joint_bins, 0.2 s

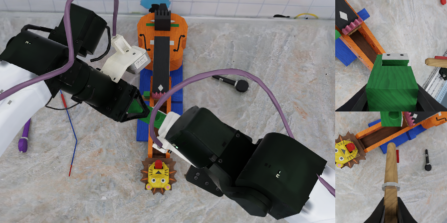R joints 56 84 91 -70 21 -15, 238 -69 257, 54 12 -83, 77 -46 44, 11. L joints -25 103 103 -69 32 6, 326 55 233, 6 -61 -79, -61 -64 46, 42. Camera 1 8 841, 47 -2 -88, 1 -100 2

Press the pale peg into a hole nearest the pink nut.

129 127 128 128 128 128 0 128 128 127 129 128 129 0
